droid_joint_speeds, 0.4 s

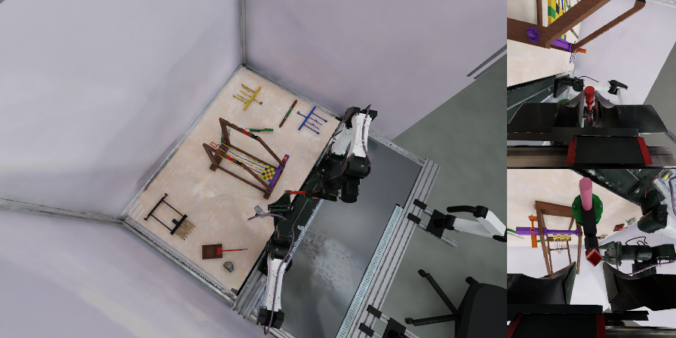R joints 109 75 74 -72 33 -103, 28 -17 253, 41 43 -80, -50 84 19, 55. L joints -68 24 16 -3 -11 -100, 105 50 218, 55 -82 -19, 21 -8 97, 20. Camera 128 300 1298, 15 -24 -96, -84 -54 1

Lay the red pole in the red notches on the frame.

[0.02, 0.02, 0.13, -0.13, 0.01, 0.03, 0.37, -0.02, 0.00, 0.00, 0.00, -0.02, 0.00, 1.00]
